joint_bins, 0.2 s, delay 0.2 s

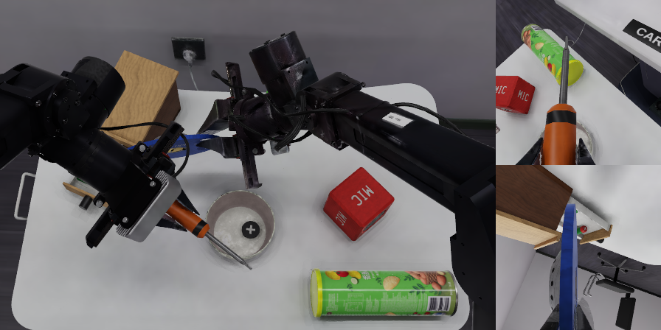R joints 33 117 86 -23 -34 115, 379 51 177, 9 73 -68, -94 -17 -31, 8. L joints -22 97 75 -67 51 118, 240 65 236, -32 -73 -60, -72 60 -35, 20. Camera 7 0 865, 43 -2 -90, 0 -100 2

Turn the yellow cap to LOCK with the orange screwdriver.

130 129 115 162 137 118 0 132 135 126 122 144 122 0
